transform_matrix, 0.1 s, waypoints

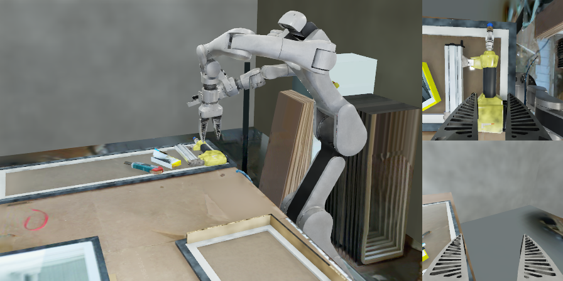R 286 -481 208, 81 -45 -38, -48 -87 0, 119. L 290 -217 103, -4 -10 -99, -100 -4 5, 61. Camera 998 1674 828, -33 -88 -34, -94 35 0
right matrix: 0.331 -0.484 0.810 0.286 -0.184 -0.875 -0.448 -0.481 0.925 -0.001 -0.379 0.208; gripper: 0.119
left matrix: 0.042 -0.998 -0.042 0.290 -0.995 -0.038 -0.096 -0.217 0.095 0.046 -0.994 0.103; gripper: 0.061

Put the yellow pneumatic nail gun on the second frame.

right matrix: 0.331 -0.483 0.810 0.286 -0.184 -0.875 -0.447 -0.480 0.925 -0.001 -0.379 0.208
left matrix: 0.038 -0.999 -0.029 0.298 -0.995 -0.035 -0.094 -0.211 0.093 0.032 -0.995 0.135; gripper: 0.062
